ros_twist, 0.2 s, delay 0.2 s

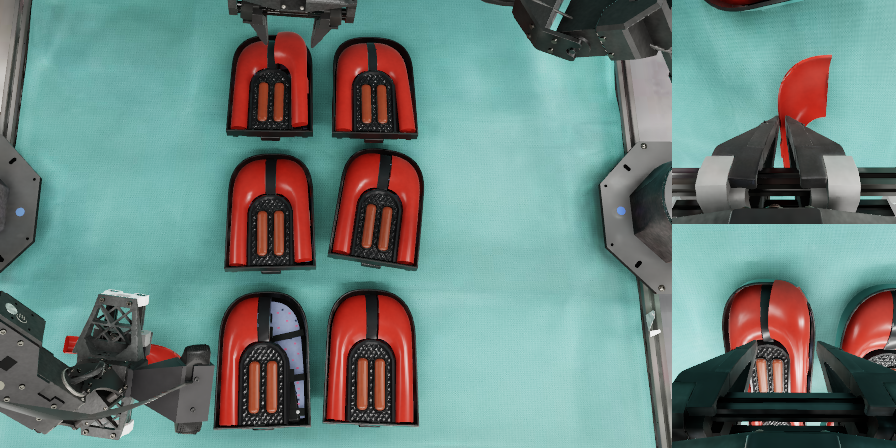R 228 44 83, -9 10 -99, 0 -100 -10, 55. L -172 217 51, 25 -4 -97, -96 12 -25, 4. Camera -192 -10 791, 23 -1 -97, 1 -100 1

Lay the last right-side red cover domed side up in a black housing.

right_twist: {linear: {x: 0.003, y: 0.002, z: -0.026}, angular: {x: 0.03, y: -0.01, z: 0.01}}
right_gripper: {position: 0.055}
left_twist: {linear: {x: 0.000, y: 0.000, z: 0.000}, angular: {x: 0.00, y: 0.00, z: 0.00}}
left_gripper: {position: 0.000}
